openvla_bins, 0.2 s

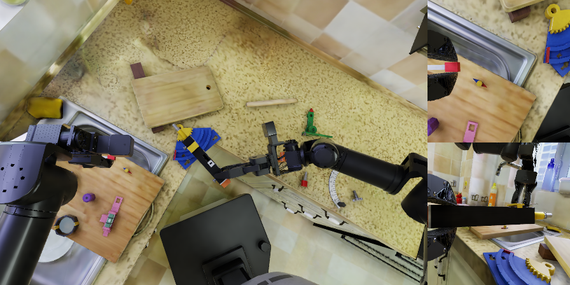R 11 102 694, -97 22 -3, -3 -3 100, 32. L -316 45 670, -2 22 98, -2 98 -22, 15. Camera 799, 14 -19 -97

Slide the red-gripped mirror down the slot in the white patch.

128 128 128 128 128 128 0 138 128 124 128 133 133 0
